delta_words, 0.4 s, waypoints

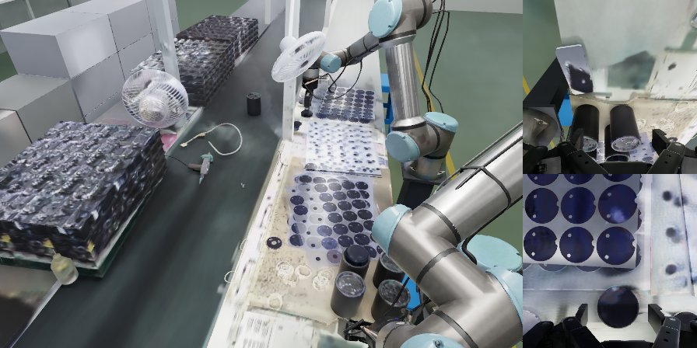R 228 779 1525, 0 100 0, -24 0 -97, 77. L 219 651 340, 7 81 59, -98 -4 18, 88. Camera 812, 0 61 79, 100 0 0

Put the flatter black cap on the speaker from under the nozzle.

R down 19 near 1 tipaway 0 close 3 L right 0 tipaway 0
